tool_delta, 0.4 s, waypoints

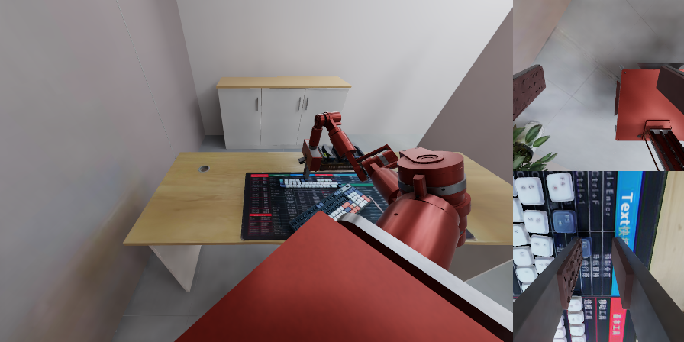R 257 607 687, -1 100 -1, -1 1 100, 24. L -570 554 -21, 1 100 -1, 76 0 65, 94. Base. Head -40 40. Camera 631, 0 64 77, 100 0 0

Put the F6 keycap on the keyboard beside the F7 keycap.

R503493496499500499499 L500500500500500500500 B500500500 E501500
